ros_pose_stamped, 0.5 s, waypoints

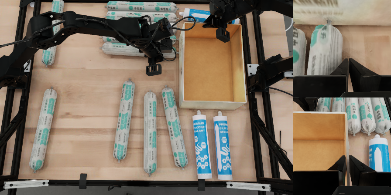R 201 -244 102, 2 63 -78, 100 -3 1, 3. L 95 -87 23, -2 -46 -89, -100 1 2, 0. Camera -295 -23 915, 25 -1 -97, 1 -100 1
right_pose: {position: {x: 0.2014, y: -0.2436, z: 0.1018}, orientation: {x: -0.675, y: -0.658, z: -0.241, w: 0.229}}
right_gripper: {position: 0.0033}
left_pose: {position: {x: 0.0953, y: -0.0871, z: 0.0227}, orientation: {x: 0.684, y: -0.690, z: 0.162, w: 0.176}}
left_gripper: {position: 0.0000}

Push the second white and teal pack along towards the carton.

right_gripper: {position: 0.0000}
left_pose: {position: {x: 0.0969, y: -0.0867, z: 0.0652}, orientation: {x: 0.684, y: -0.690, z: 0.161, w: 0.173}}
